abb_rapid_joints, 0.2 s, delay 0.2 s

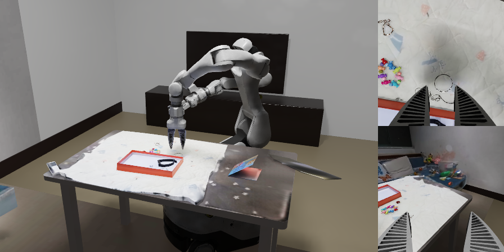R joints -144 3 8 -167 5 -25 7, 354 -244 157, 93 4 -37, 3 -100 -1, 119. L joints -44 32 129 -115 -41 39 -47, 435 99 55, -1 -1 -100, -91 41 0, 55. Camera 955 1754 808, -32 -88 -34, -94 34 0
T_ROB_R: MoveAbsJ [-143.8,3.3,7.9,-167.0,4.6,-24.8,7.3], vmax, fine, tool0;
T_ROB_R: g_MoveTo 119.2;
T_ROB_L: MoveAbsJ [-44.4,31.7,129.1,-114.7,-40.7,39.2,-47.4], vmax, fine, tool0;
T_ROB_L: g_MoveTo 54.8;

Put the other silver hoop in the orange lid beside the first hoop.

T_ROB_L: MoveAbsJ [-43.1,31.2,129.4,-115.2,-40.5,40.5,-45.7], vmax, fine, tool0;
T_ROB_L: g_MoveTo 55.9;
